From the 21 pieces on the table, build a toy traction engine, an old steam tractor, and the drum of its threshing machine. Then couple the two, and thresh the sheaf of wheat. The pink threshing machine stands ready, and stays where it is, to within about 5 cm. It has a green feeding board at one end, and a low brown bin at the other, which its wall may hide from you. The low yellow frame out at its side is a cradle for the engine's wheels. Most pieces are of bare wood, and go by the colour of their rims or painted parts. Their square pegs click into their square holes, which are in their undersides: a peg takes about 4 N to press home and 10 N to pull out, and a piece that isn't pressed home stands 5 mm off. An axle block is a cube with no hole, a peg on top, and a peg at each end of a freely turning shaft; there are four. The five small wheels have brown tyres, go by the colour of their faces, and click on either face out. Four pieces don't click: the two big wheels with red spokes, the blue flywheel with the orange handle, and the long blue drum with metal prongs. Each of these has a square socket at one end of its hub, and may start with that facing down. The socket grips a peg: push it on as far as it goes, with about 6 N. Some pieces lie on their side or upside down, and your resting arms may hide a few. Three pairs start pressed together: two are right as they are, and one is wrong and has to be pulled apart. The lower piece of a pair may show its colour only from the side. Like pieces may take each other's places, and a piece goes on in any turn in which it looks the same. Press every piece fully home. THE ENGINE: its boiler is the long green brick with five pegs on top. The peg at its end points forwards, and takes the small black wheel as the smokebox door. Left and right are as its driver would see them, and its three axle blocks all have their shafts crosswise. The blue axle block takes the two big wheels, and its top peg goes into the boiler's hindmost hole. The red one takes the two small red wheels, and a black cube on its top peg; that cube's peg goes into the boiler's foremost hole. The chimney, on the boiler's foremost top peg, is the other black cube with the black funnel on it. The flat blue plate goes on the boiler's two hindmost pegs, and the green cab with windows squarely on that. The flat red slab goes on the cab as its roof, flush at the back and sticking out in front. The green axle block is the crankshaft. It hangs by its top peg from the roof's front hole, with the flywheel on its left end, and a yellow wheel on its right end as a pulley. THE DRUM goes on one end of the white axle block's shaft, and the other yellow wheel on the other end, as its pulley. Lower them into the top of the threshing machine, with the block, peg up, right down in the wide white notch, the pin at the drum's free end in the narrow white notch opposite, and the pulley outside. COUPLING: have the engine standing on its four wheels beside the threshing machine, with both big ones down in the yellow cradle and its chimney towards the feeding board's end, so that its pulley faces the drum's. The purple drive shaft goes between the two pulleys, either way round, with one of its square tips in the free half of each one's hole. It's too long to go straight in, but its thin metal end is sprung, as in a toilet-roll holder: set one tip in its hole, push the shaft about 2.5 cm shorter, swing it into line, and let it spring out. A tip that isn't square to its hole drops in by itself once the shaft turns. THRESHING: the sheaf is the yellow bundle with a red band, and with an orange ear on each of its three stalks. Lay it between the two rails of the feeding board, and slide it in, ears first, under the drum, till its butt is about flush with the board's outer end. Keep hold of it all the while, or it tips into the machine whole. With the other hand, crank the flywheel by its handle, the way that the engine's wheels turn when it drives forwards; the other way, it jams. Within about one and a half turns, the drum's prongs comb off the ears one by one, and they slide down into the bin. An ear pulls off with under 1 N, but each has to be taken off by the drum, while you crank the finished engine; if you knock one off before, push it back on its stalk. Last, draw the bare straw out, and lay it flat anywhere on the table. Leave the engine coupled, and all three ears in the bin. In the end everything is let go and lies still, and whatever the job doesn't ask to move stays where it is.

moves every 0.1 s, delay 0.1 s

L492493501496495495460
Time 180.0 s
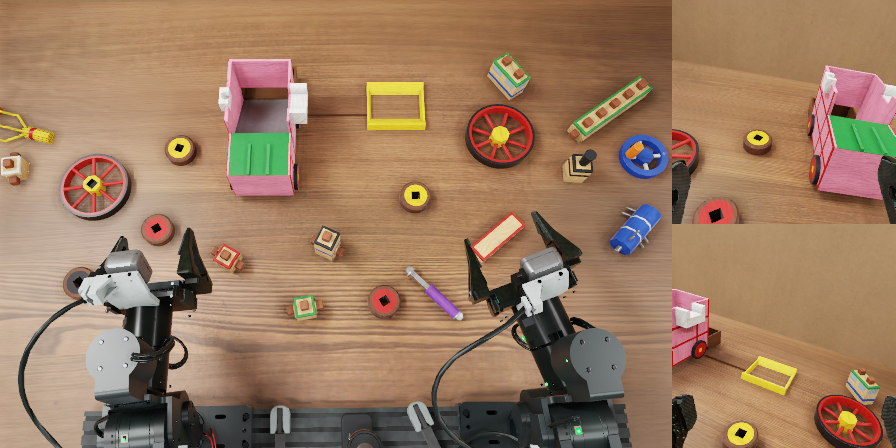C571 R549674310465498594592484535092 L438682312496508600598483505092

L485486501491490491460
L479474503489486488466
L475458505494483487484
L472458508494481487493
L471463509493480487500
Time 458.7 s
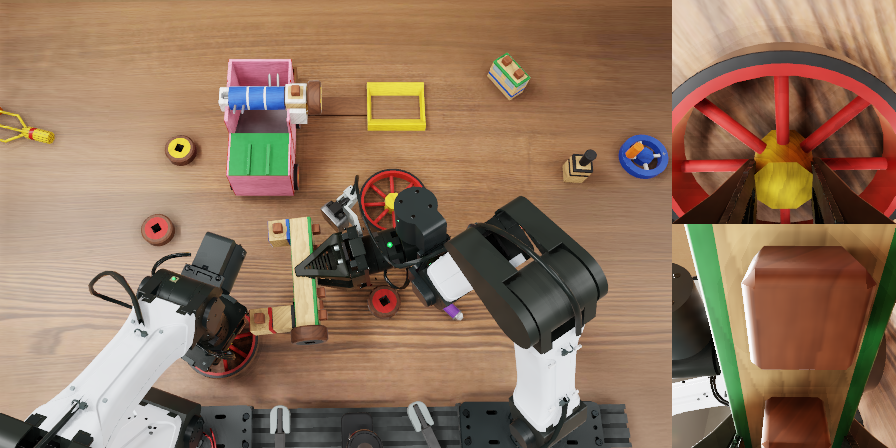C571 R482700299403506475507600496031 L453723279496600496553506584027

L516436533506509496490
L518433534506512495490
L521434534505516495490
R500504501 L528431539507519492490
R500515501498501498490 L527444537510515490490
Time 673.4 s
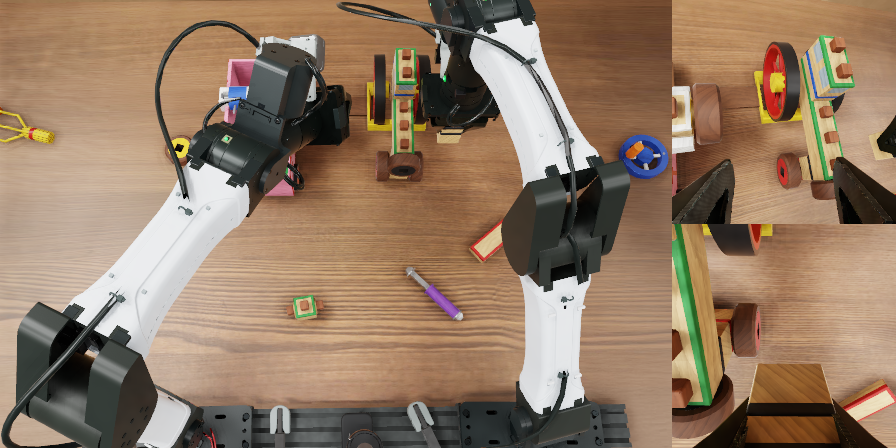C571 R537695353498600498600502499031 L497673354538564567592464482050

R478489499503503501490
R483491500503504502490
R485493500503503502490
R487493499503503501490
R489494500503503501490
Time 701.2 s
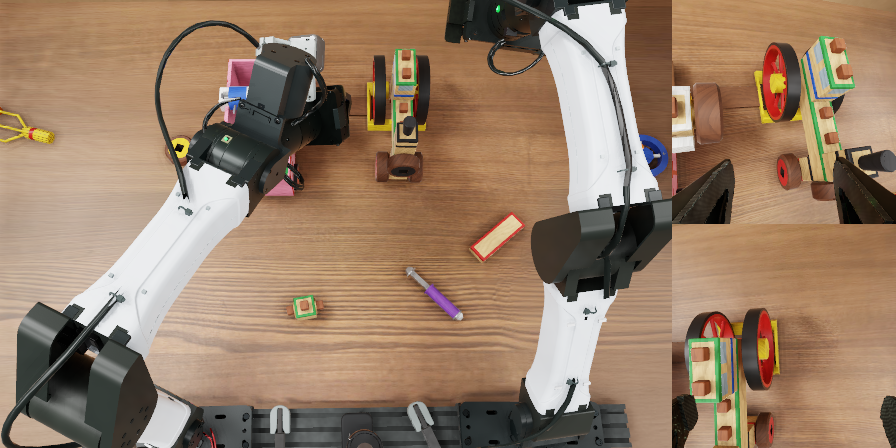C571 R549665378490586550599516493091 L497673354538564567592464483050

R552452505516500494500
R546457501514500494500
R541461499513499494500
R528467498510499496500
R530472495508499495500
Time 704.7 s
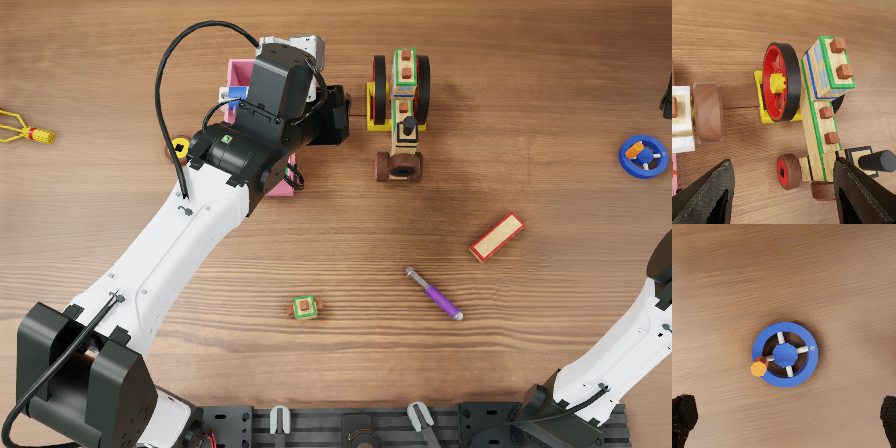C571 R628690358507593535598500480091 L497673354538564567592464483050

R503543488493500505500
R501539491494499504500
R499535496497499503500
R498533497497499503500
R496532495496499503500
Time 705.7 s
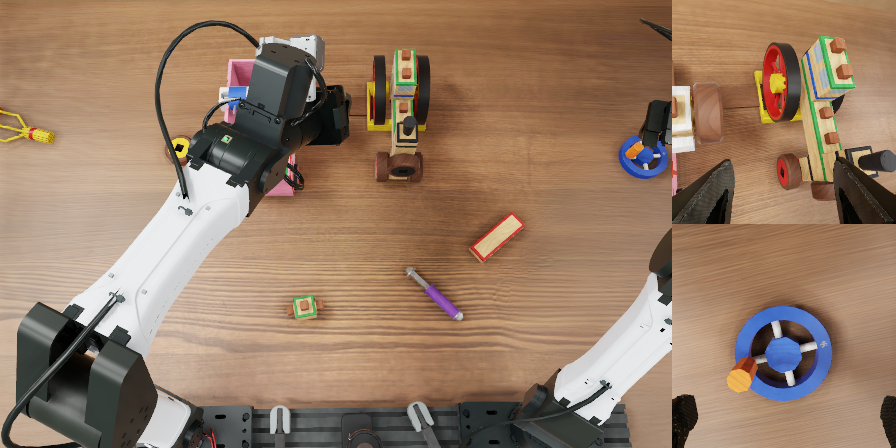C571 R629707356505595530598502480091 L497673354538564567592464483050

R496523496497500502500
R495521496497499502500
R496518496497499502500
R497515496498500502500
R497514496498500502500
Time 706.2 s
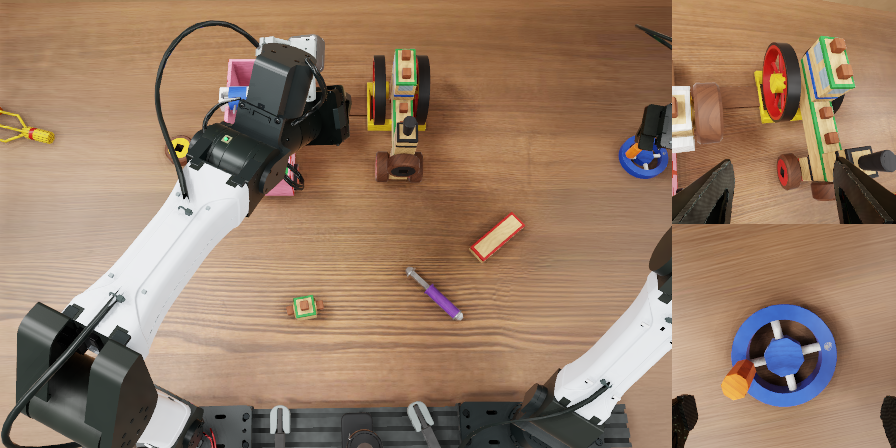C571 R629710356504596529598502480091 L497673354538564567592464483050

R497514496497500502500
R497513496498500502500
R497511496
R498507498
R499503500
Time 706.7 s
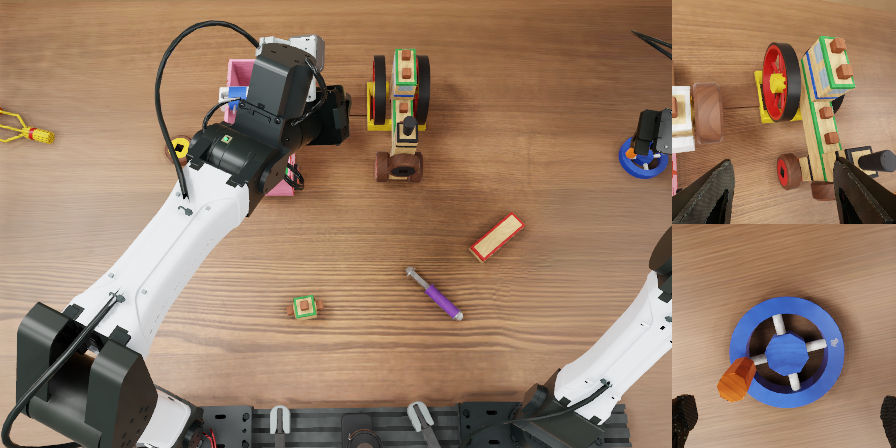C571 R629713355503596527598503479091 L497673354538564567592464483050

hold
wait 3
R499509503
R498517506
R497517504
R496519503
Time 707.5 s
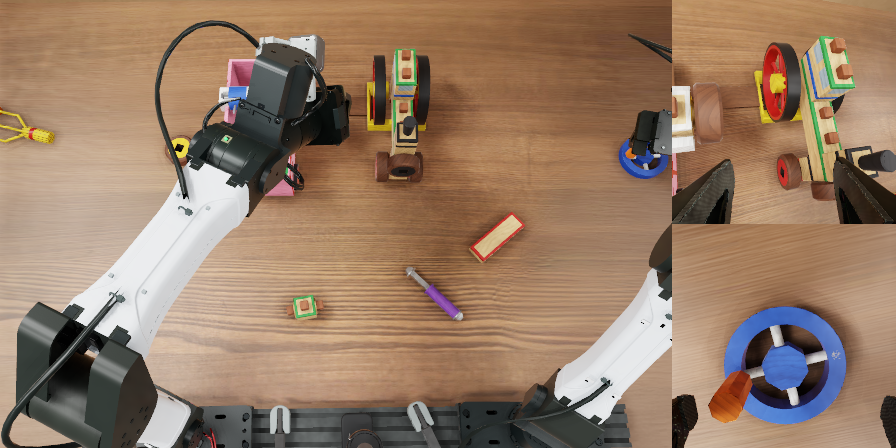C571 R629716356503596529598503480091 L497673354538564567592464483050

R497515505
R497512505
R496512503
R496510504
R496510504
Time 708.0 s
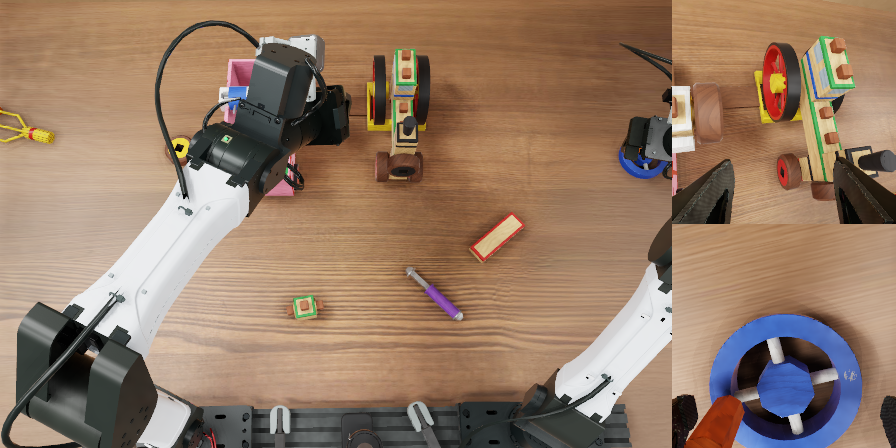C571 R629722357503596528598503480091 L497673354538564567592464483050

R496508503
R496508503
R497508503
R497509503
R496506503
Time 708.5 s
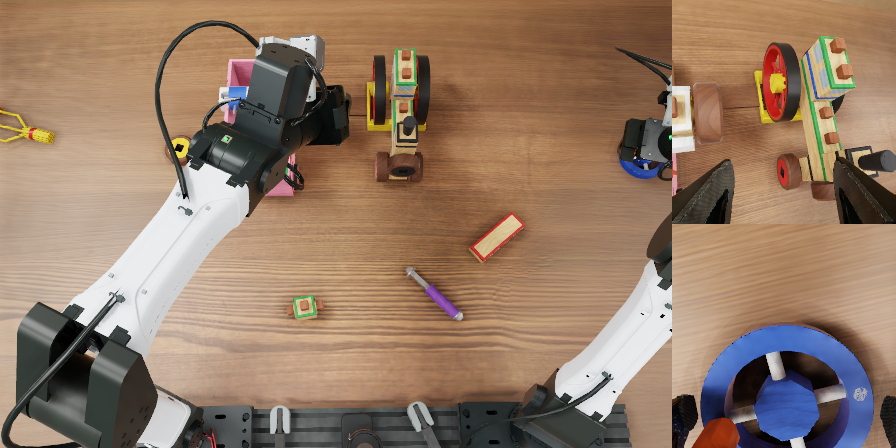C571 R629726358503596528598503480091 L497673354538564567592464483050

R496503502
R496501502
R497500502
R497500502
R497500502
R497500501
hold
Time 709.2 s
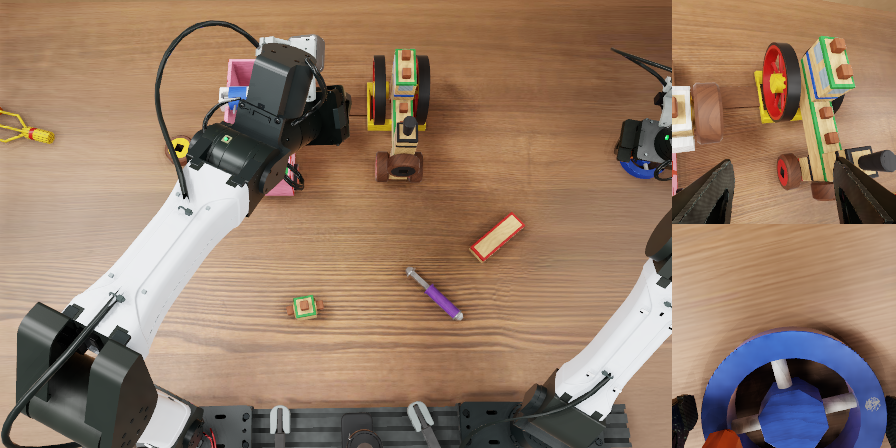C571 R629727358502596528598503480091 L497673354538564567592464483050

hold
hold
hold
R501500499499500499460
R501500500499500499460
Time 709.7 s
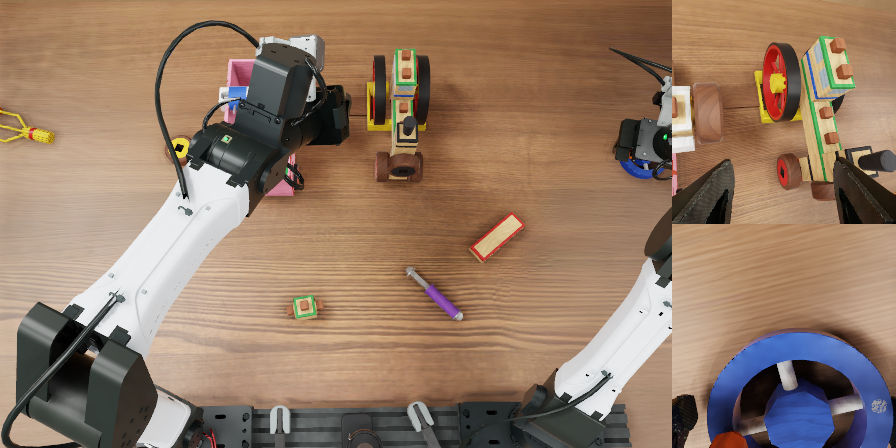C571 R628727358502596528598504480084 L497673354538564567592464483050

R501500500499499500460
R501500500499500500460
R501499500500500500460
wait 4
R502499501
R502499501
R501499501
hold
R501490500 L486495500
R501481500 L472491500
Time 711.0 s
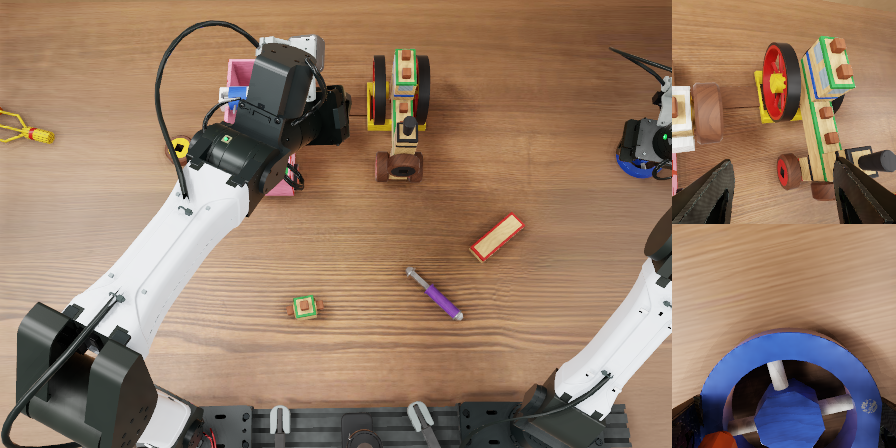C571 R628727358502596527598504480077 L497673354538564567592464483050

R502480502 L473489499
R500468508502500498490 L475484496502502500500
R495457509 L477484493502504500500
R494453512504500497490 L476486494502504500500
R487450513505500497490 L486488495502504499500
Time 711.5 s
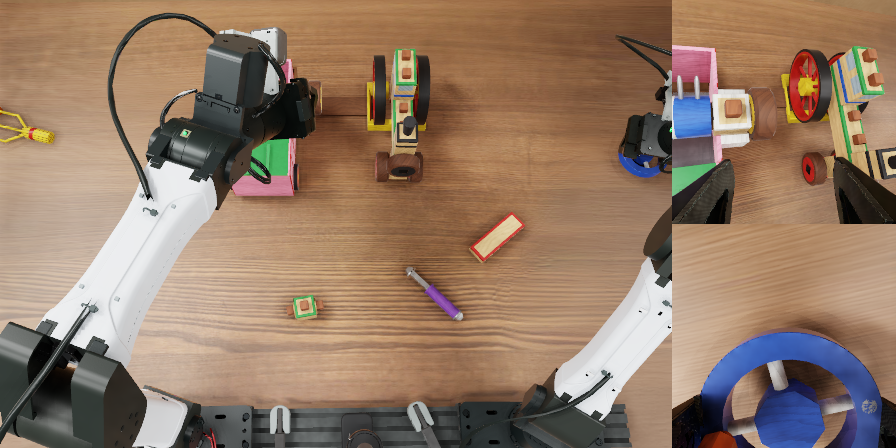C571 R626721357499597522598506480077 L485670355535565567593465486050

R481446511505501497490 L497493494502504499500
R478439511506501496490 L502496494501504499500
R486442511508501495490 L501497495500503500500
R484441510509502495490 L501498495
R479444506508502496490 L501497496
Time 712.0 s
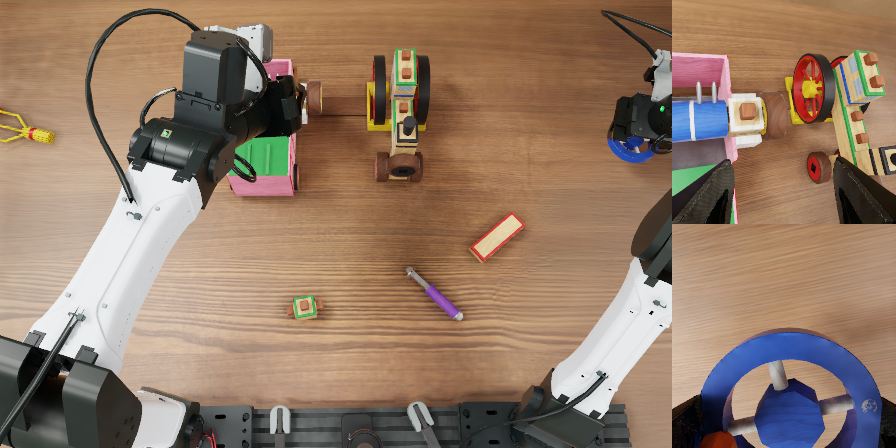C571 R618712359498598520598506481077 L482669355536564567592465484050

R472443504506502497490 L500496497
R478449506507502497490 L500497498
R478450505508502496490
R475451501507503496490
R468448498507502497490
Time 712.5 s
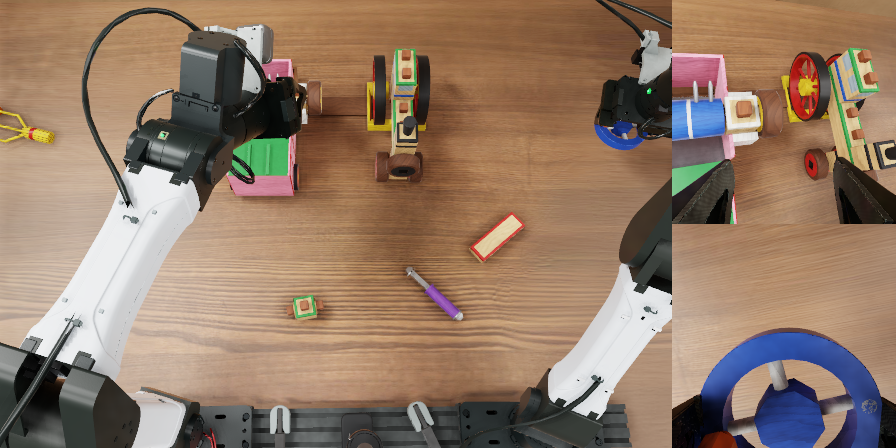C571 R607702359498598519598506481077 L483667354538564567592465482050

R475454500507502497490
R474457497507502497490
R472459494506503497490
R465458492505503498490
R472463492505503498490
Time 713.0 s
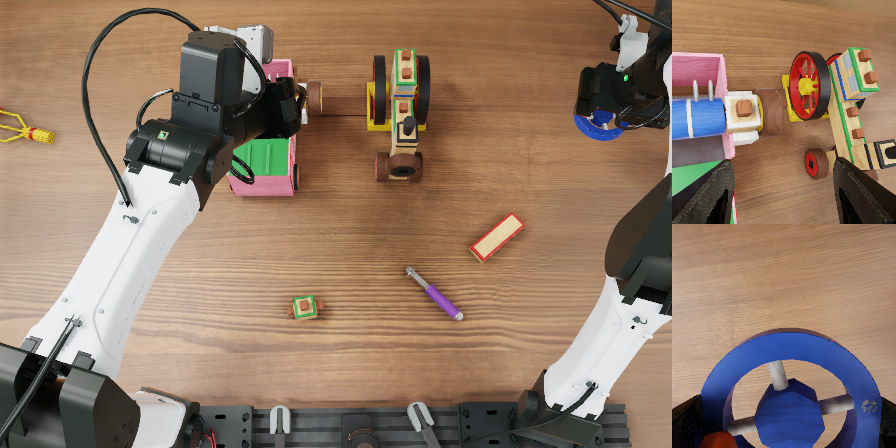C571 R595692359499598519598505482077 L482667354538564567592465482050

R473467491505503498490
R472469488505503498490
R464468485504503498490
R471471486504503499490
R472475485504503499490
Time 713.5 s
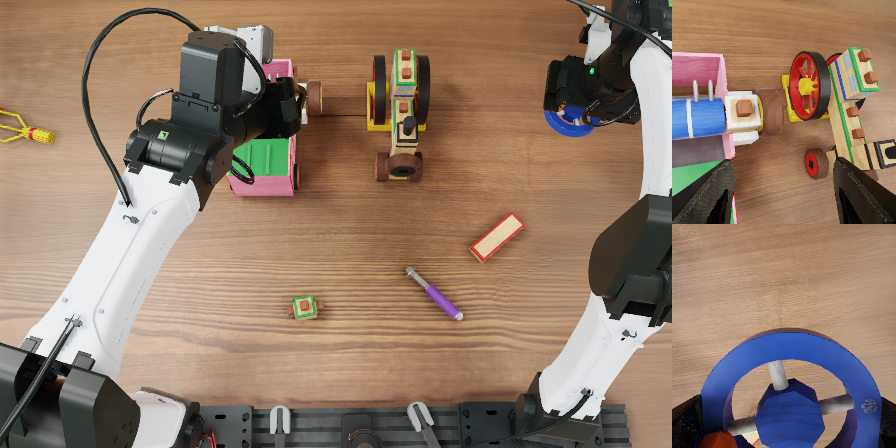C571 R581685357499598520598504482077 L482667354538564567592465482050

R471478482503503498490
R464478479502503498490
R472478483504503499490
R473480482504504499490
R472483479503504499490
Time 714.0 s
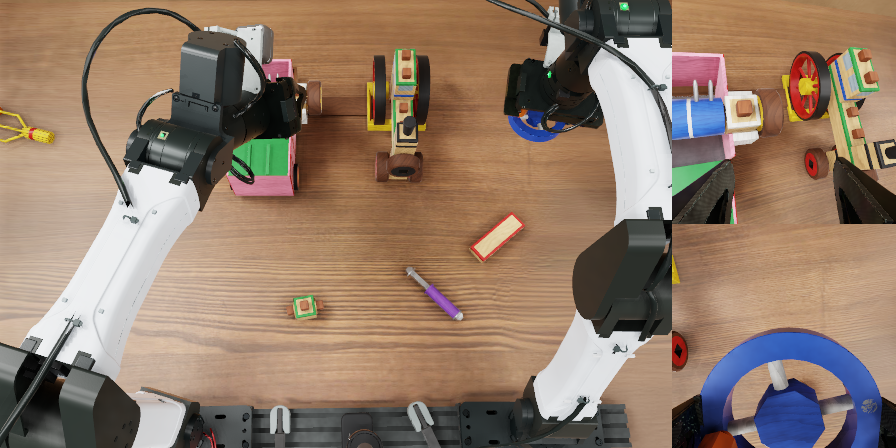C571 R567681352500598519598503483077 L482667354538564567592465482050

R465484477503503498490
R473485481504503499490
R475487480504504499490
R475489478504504499490
R468491476504504499490
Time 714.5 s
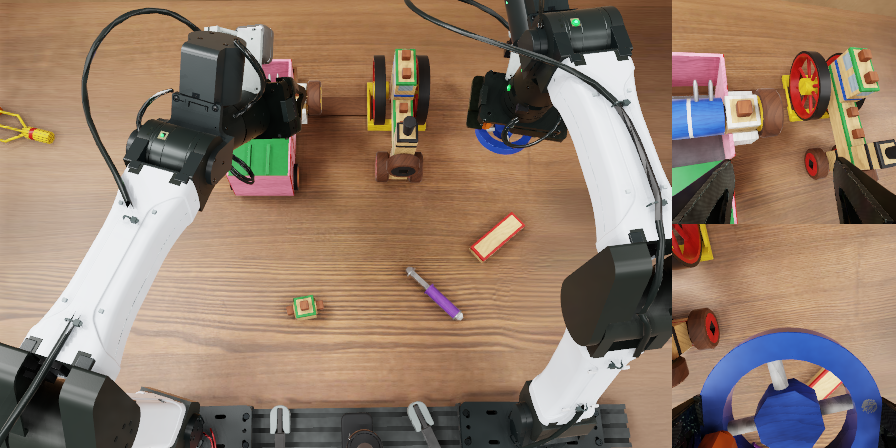C571 R554680346501598518598502482077 L482667354538564567592465482050

R476489482505503499490
R477492483506504499490
R476495482507504499490
R469498478506504499490
R478495483506504500490
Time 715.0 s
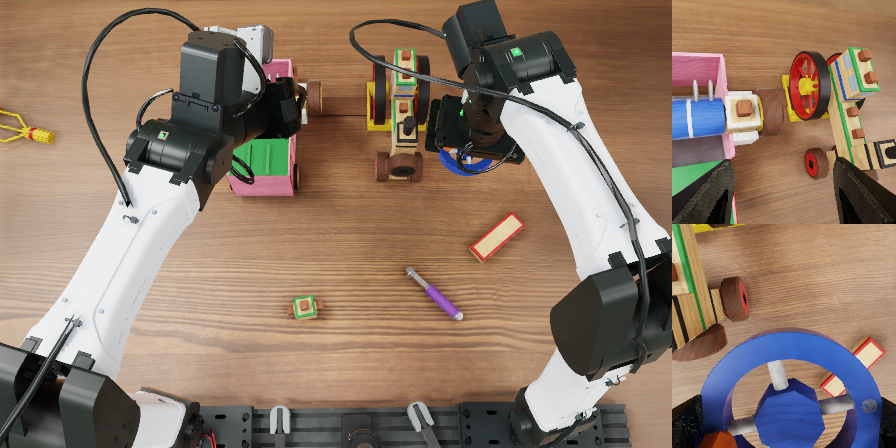C571 R540683339503598518599500483077 L482667354538564567592465482050

R480498484506505500490
R479502483507505500490
R473506479507504500490
R481501483506503501490
R484503484506504501490
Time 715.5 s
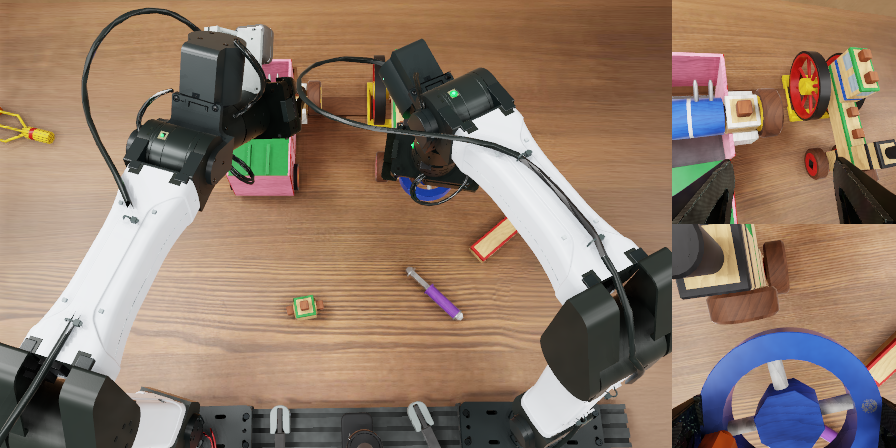C571 R527688332504598520599500483077 L482667354538564567592465482050

R483506485507504501490
R478512480507503501490
R485507484506503501490
R488508485505504501490
R487512487506504501490
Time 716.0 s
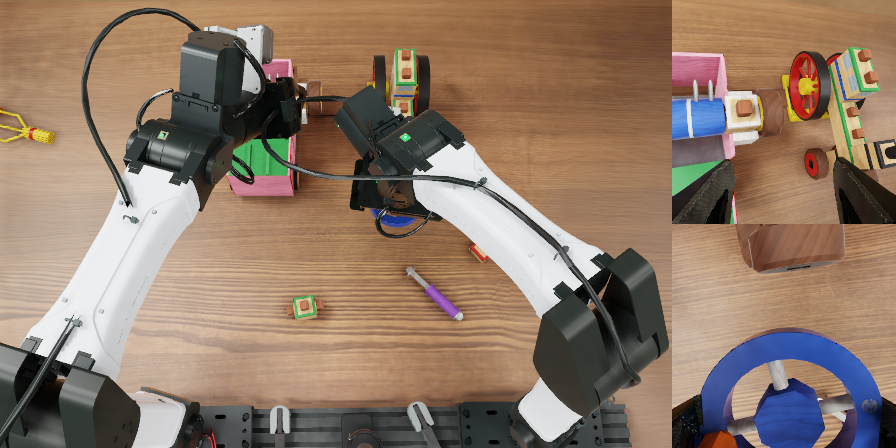C571 R518696326504598521599500483077 L482667354538564567592465482050

R484519483506503501490
R489514485505503500490
R493517486505504500490
R494523488505504501490
R493532484504503500490
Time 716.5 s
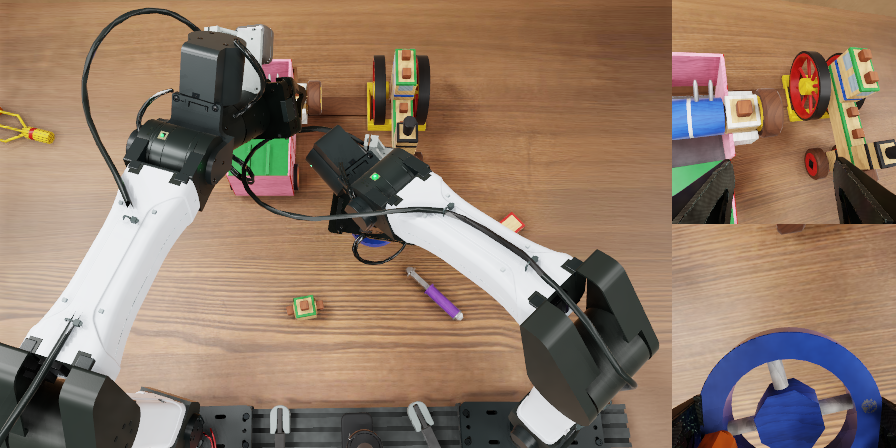C571 R510705321502597526598503482077 L482667354538564567592465482050

R497523486503503499490
R502525488502503498490
R504525492502503499490
R506527492502502498490
R506524491502502498490
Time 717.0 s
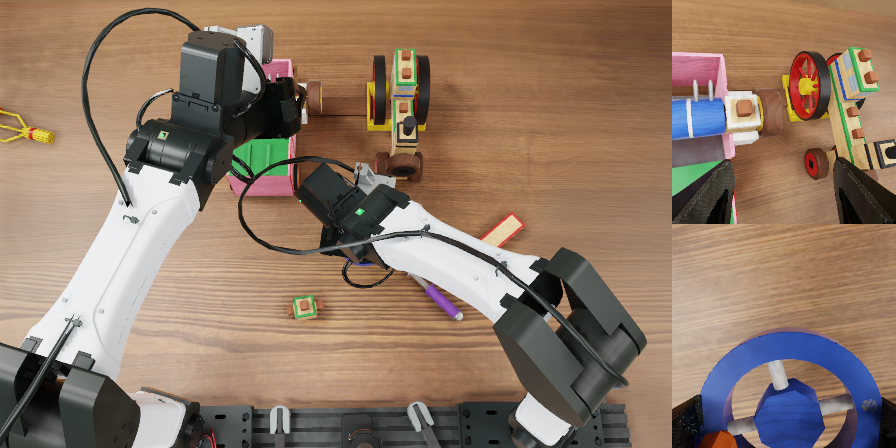C571 R507716317501596527598504481077 L482667354538564567592465482050

R506515494502502498490
R506511496
R505510498
R506512498
R506512497
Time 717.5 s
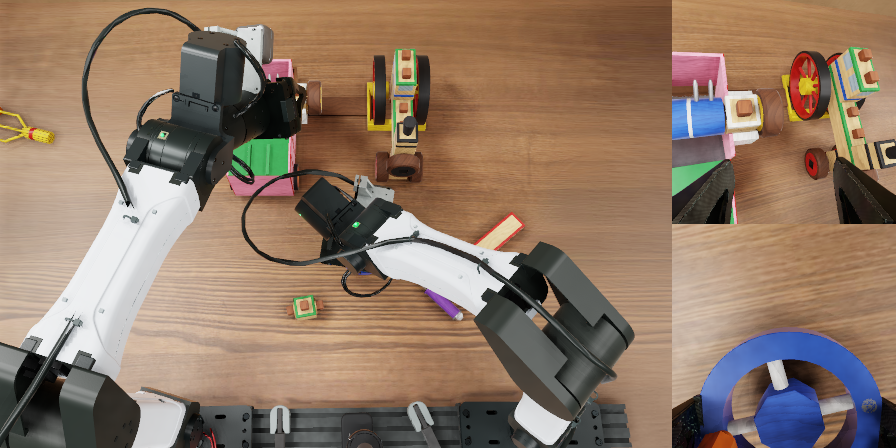C571 R507722315502596528598504481077 L482668354538564567592465482050

R506511497
R506507498
R506505498
R505505498
R505506498
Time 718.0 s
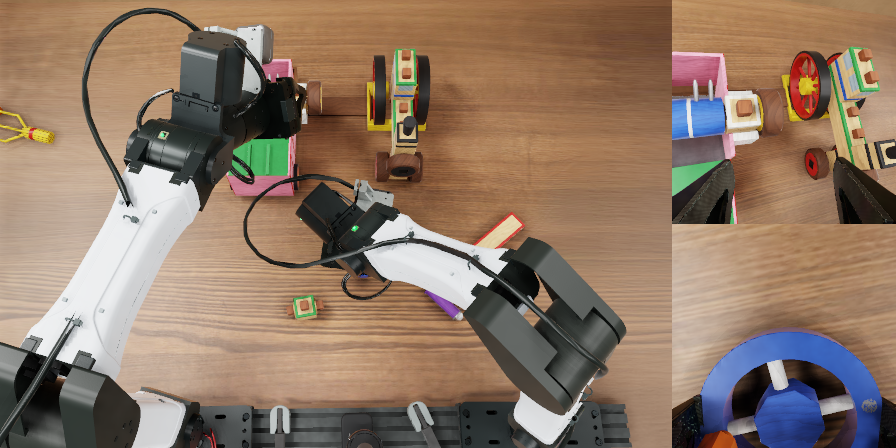C571 R507725315502596527598504480077 L482668354538564567592465482050

R506506498
R506504498
R506502498
R506501498
R505501498
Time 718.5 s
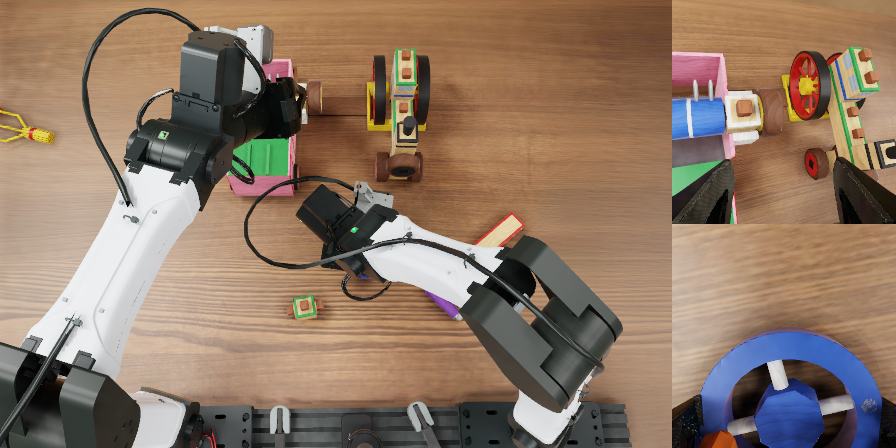C571 R508727315502596527598503480077 L482668354538564567592465482050

R504500499
R504500499
R504500499
R504500499
R504500499
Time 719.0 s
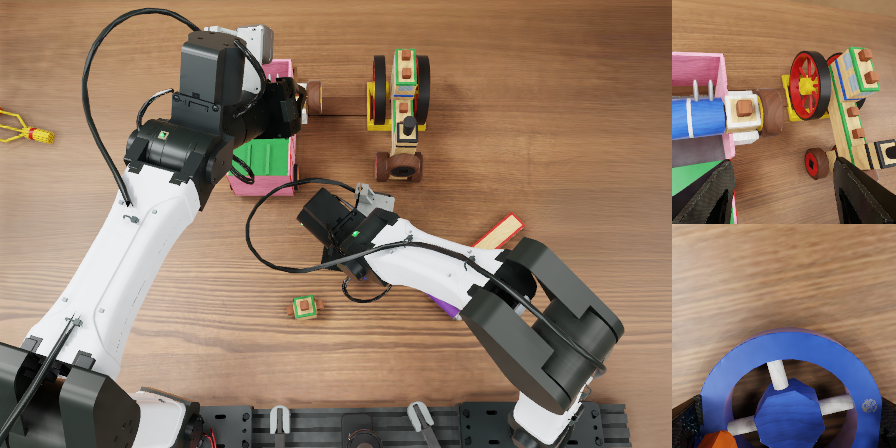C571 R508727315502596529598504480077 L482668354538564567592465482050

R504500499
R503500499
hold
hold
hold
R500500500500499500515
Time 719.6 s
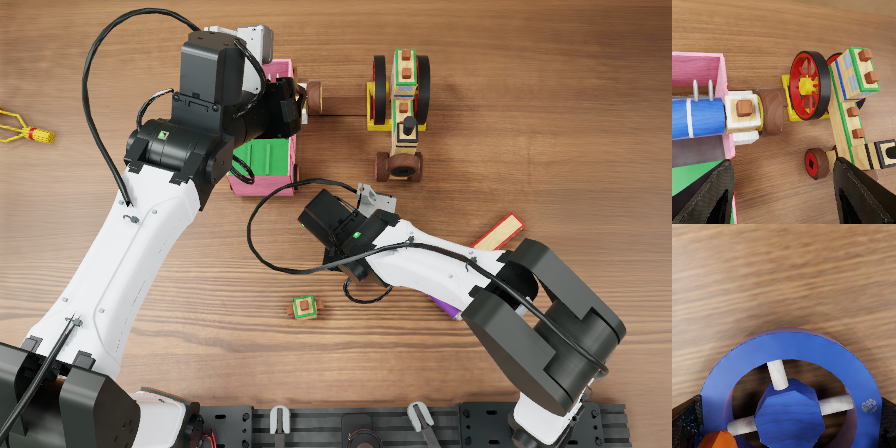C571 R508727315503596529598503479077 L482668354538564567592465482050

R500500500500499500515
R500500500500499500513
R496498501
R496498501
R496498501
R496493500
R496488499499500502500
R495484499
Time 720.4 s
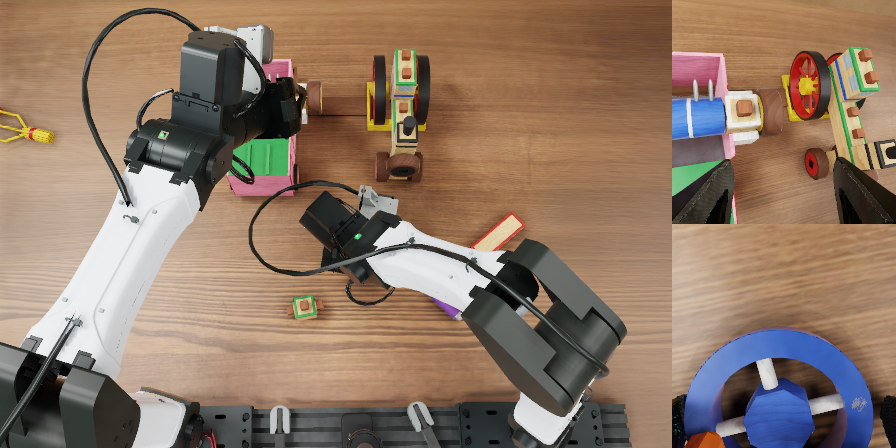C571 R510727314505596529598501480091 L482668354538564567592465482050

R493480500500500503500
R489476503502500505500
R486473505503501506500
R485471506503500506500
R485471505503500506500
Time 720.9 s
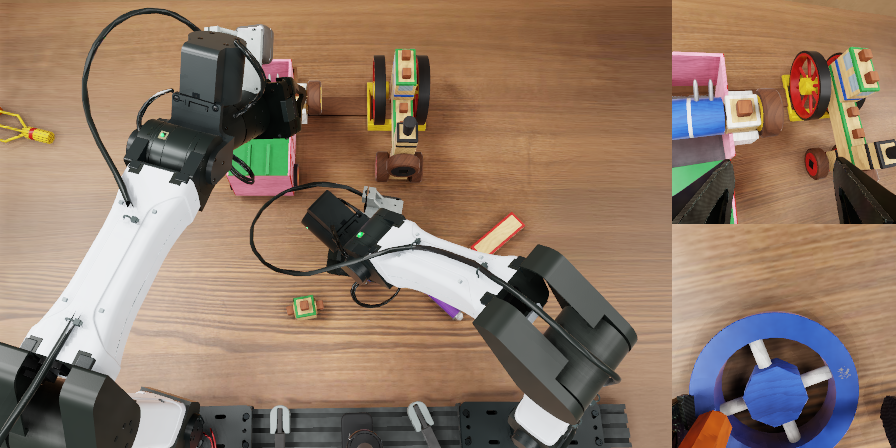C571 R512724312508596526598497480091 L482668354538564567592465482050

R485468504503500506500
R485464503503501506500
R498459509506506506500
R512456515508512505500
R525463519509517504464
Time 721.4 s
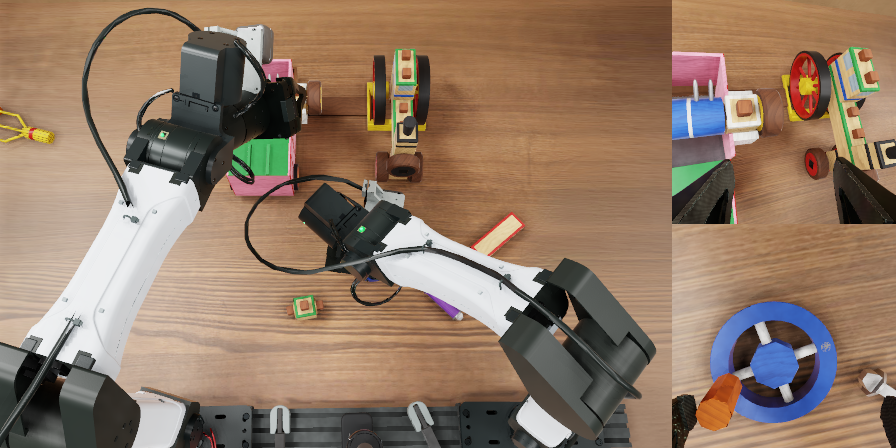C571 R513715311508596526598497480091 L482668354538564567592465482050

R533472524510521503464
R532481521509519501483
R537487515508519499500
R542492511508520498500
R540493510508519498500
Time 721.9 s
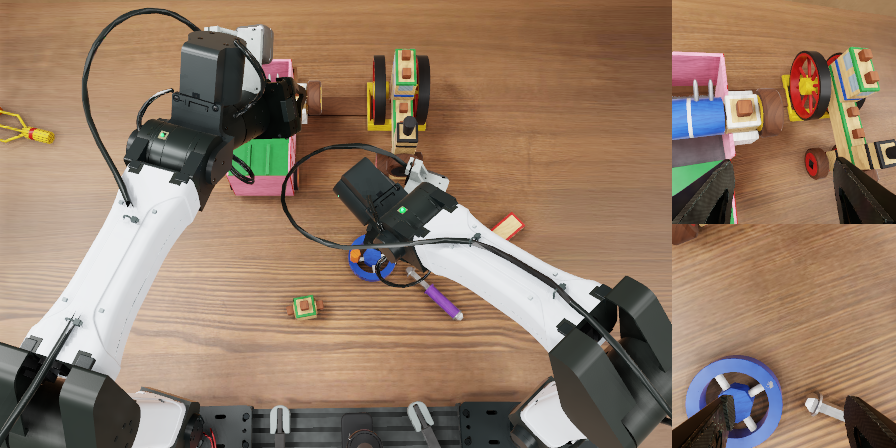C571 R525708317514594532591500460055 L482668354538564567592465482050

R541494509508519498500
R543495508508519498500
R540496508508518498500
R540497507509518498500
R540499506509519498500
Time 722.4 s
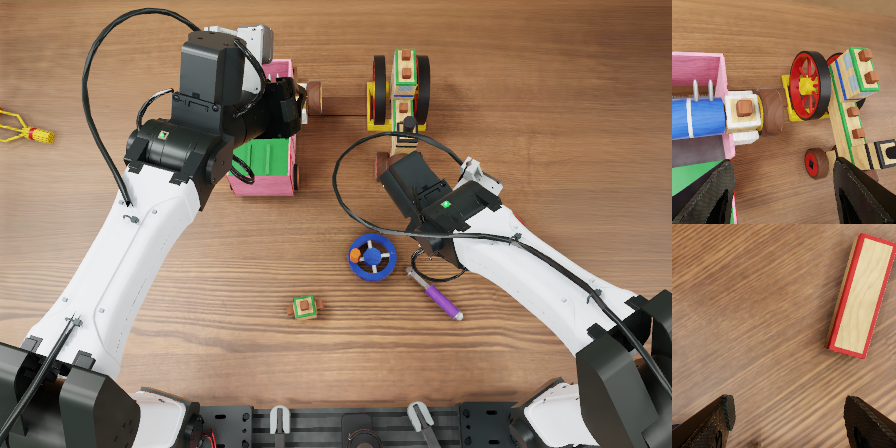C571 R542708318526591532580498441055 L482668354538564567592465482050

R540500504508518498500
R527498504507513498500
R521501505506510499500
R518504507506508499500
R519506506505508499500
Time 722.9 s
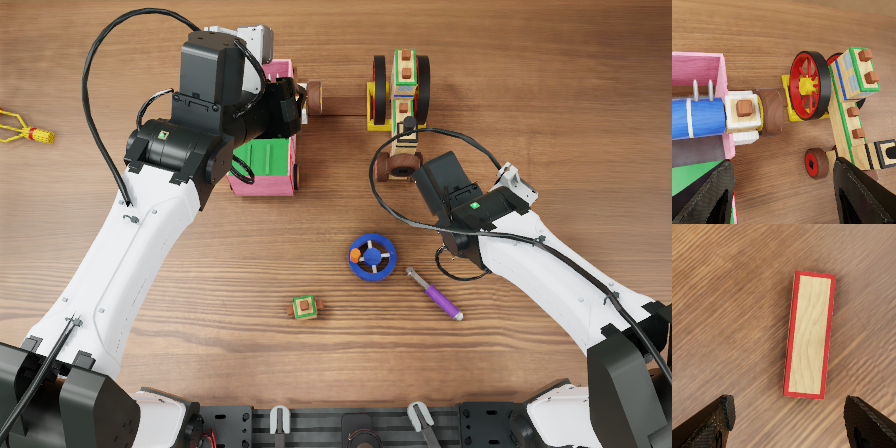C571 R554710319534588533570499429055 L482668354538564567592465482050

R517505504504506499500
R514505504503505499500
R512504504503505499500
R511503504503504499500
R511504503502504499500
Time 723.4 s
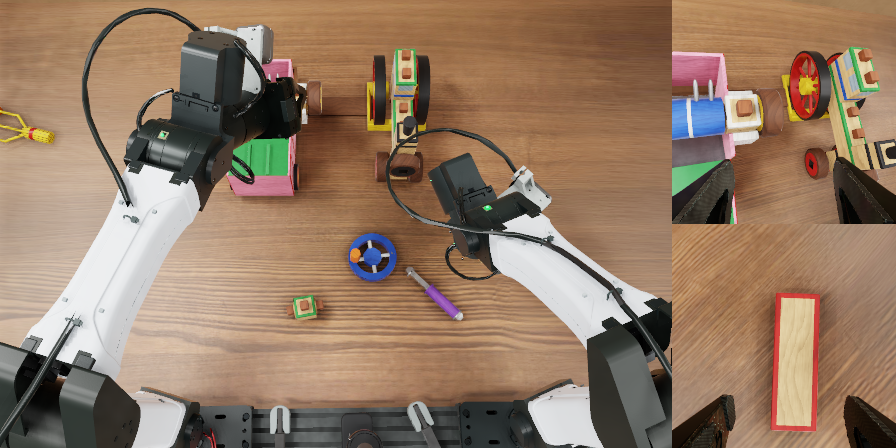C571 R559713320536587534566502425055 L482668354538564567592465482050

R512505503501504499500
R510505503501503499500
R508504502501502498500
R506503501
R505502502
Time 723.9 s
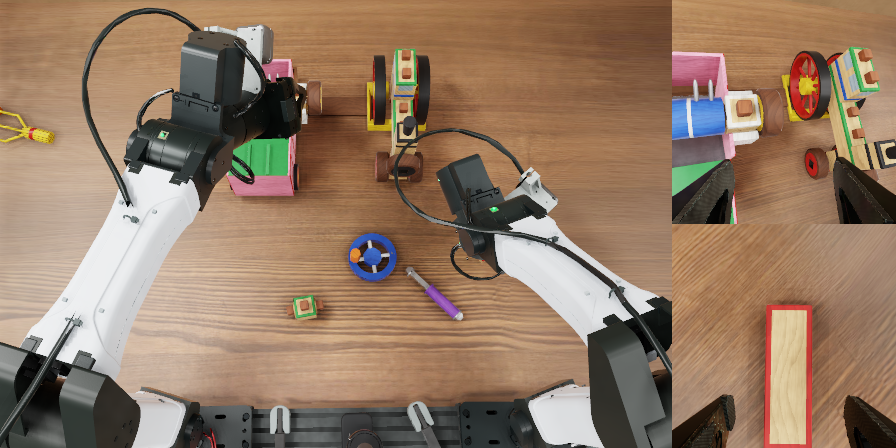C571 R561714320537587534564502423055 L482668354538564567592465482050

R504502502
R504502502
R504502501
R503501501
hold
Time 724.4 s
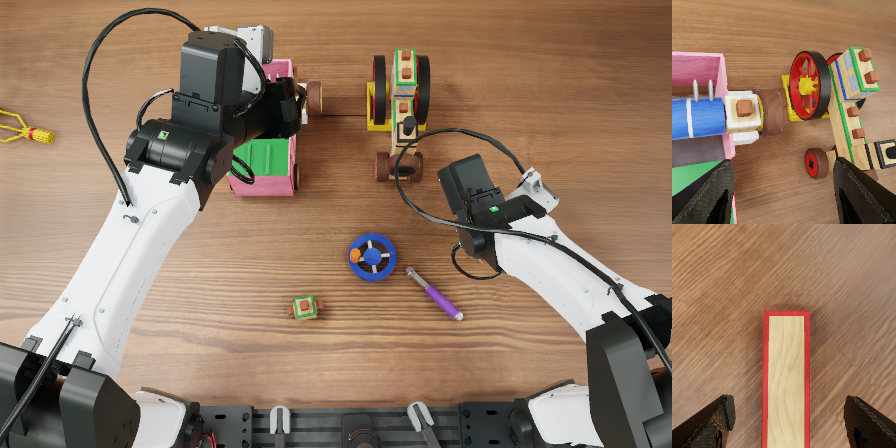C571 R562715321538586534564502423055 L482668354538564567592465482050

hold
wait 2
R501505502
R504510504
R506514503
R506515502
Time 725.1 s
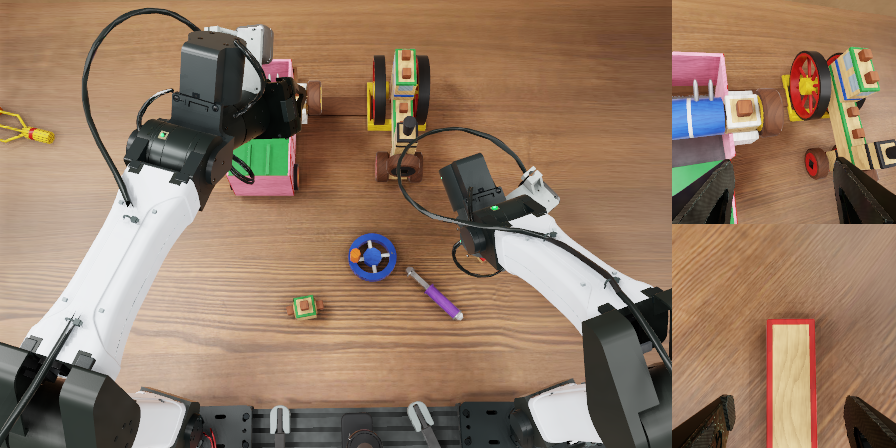C571 R563716323539585535563503422055 L482668354538564567592465482050

R505515502
R504515503
R502510500
R502509500498498501500
R502509501
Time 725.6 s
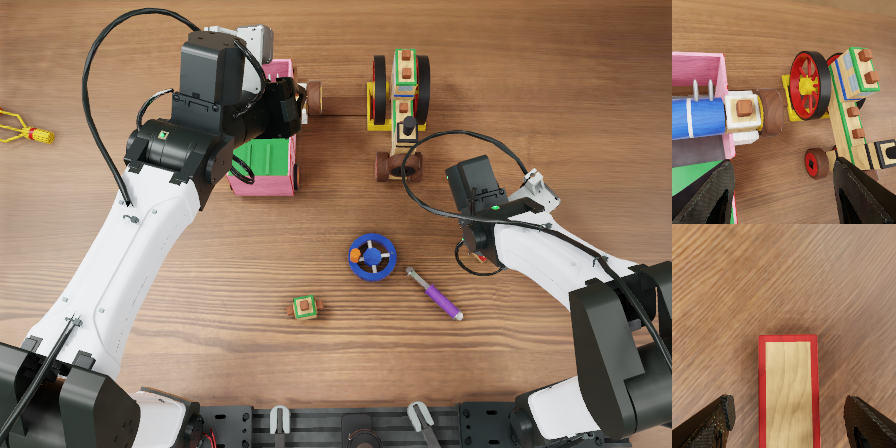C571 R565722324540585534562503422055 L482668354538564567592465482050

R502510501
R500508499498498501500
R499508500498498501500
R499508501498498502500
R500510500498498502500
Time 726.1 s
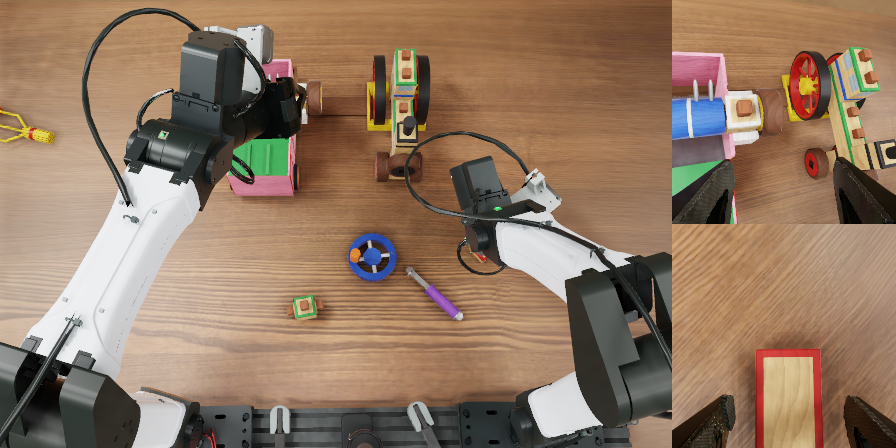C571 R567724325540585535562503422055 L482668354538564567592465482050

R500509500498498502500
R498507499498498502500
R496505498498498502500
R496503498498498502500
R496503499498498502500
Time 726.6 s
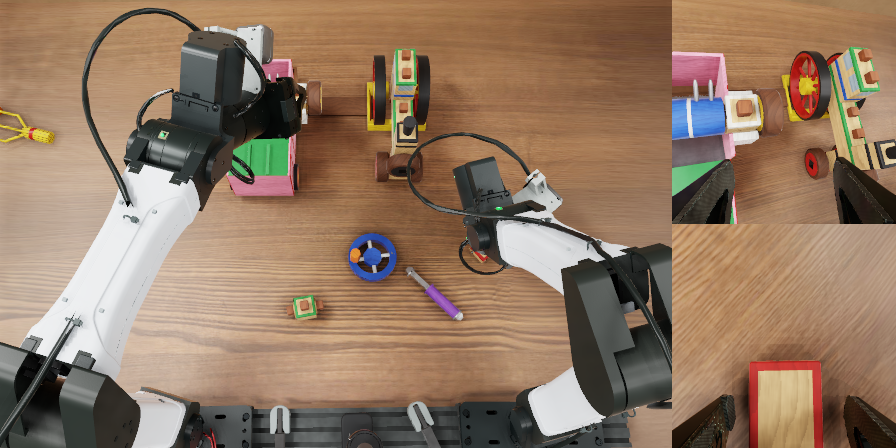C571 R568726326540585534562502422055 L482668354538564567592465482050

R495503499498498502500
R495503499499498502500
R496501499
R497501499
R497500500
hold
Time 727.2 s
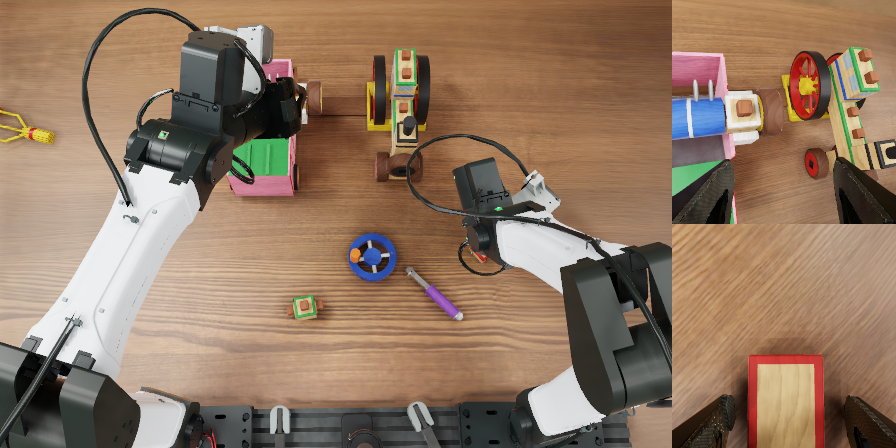C571 R568727325539586534563502423055 L482668354538564567592465482050

hold
hold
R500499500500500500460
R500499500500500500460
R500499500500500500465
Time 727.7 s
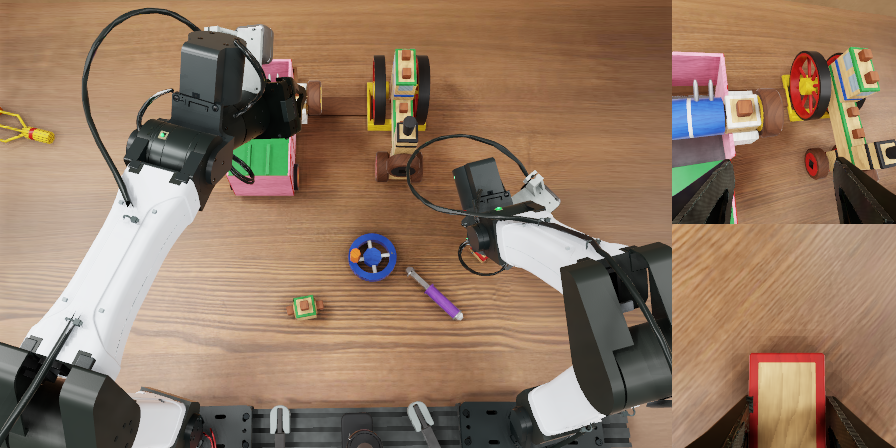C571 R567727325539586534563502423033 L482668354538564567592465482050

R500499500500500500470
R500499500500500500470
R500499500500500500470
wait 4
R499490501 L492510492497506505500
R498480501 L484520483494512510500
R489468508502496501490 L482525479493516511500
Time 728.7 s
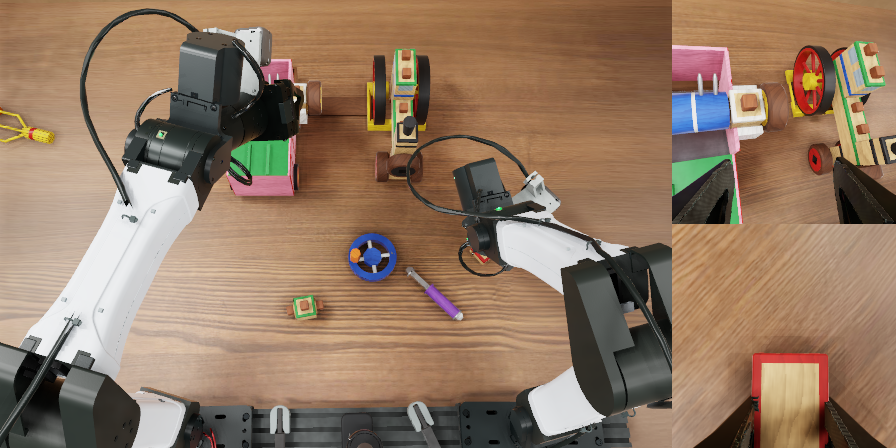C571 R568727323539587531563499423030 L480670352536567564593467483050

R478458520506493502490 L486525479495519510500
R473458524506491502490 L491524479495520508500
R467463521505489502490 L492528476494520507500
R463468518504488501490 L493531474493520506500
R459468517504486502490 L493535473492520505500
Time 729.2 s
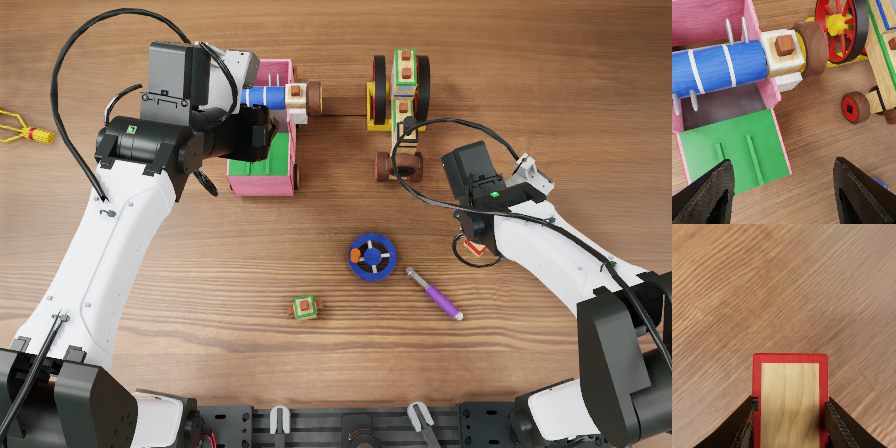C571 R561715326536587534571499429031 L472676346537577552592476469050

R468473515505490502490 L497530477494516503500
R466475513505489502490 L497530476494517502500
R462476510504488502490 L496532472492518501500
R455474510504485502490 L494535469491519501500
R464478509504489502490 L498530475493516500500
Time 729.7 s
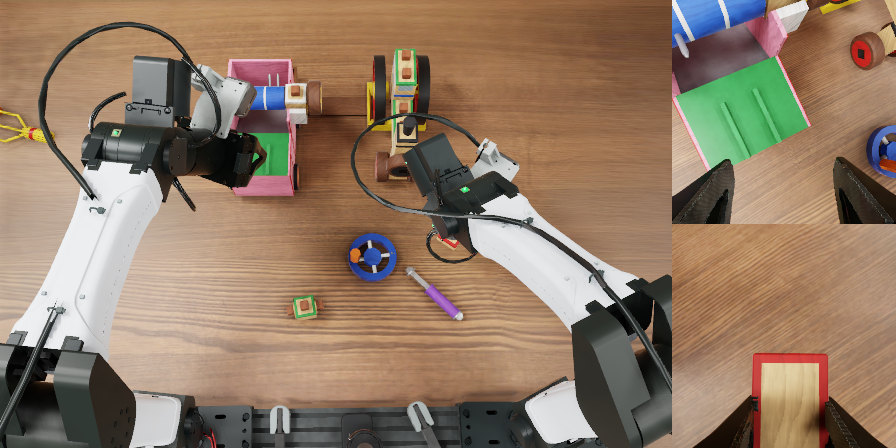C571 R547708328529587540582500442031 L467684339541582540587478456050

R464482506503489501490 L500529473494517498500
R461483503502488501490 L499530469494518497500
R454482503502485501490 L497533465492519496500
R463487504502489501490 L500527471494516496500
R463491501501488501490 L501526471495516494500
